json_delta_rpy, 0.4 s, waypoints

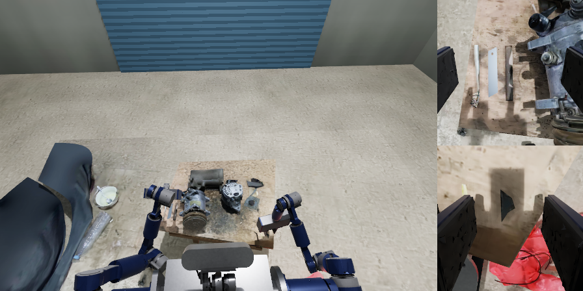R 353 -284 44, 2 0 -100, 20 -98 0, 42. L 502 228 198, 46 -4 -89, -9 -100 1, 69. Camera -119 6 1230, 68 -3 -73, -5 -100 0

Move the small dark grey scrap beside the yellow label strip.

{"right": {"position": {"x": 61.7, "y": 21.0, "z": 109.7}, "rotation": {"roll": 3.1, "pitch": -14.8, "yaw": -1.4}, "grip": 0.49}, "left": {"position": {"x": 0.1, "y": 0.0, "z": 0.1}, "grip": 0.82}}
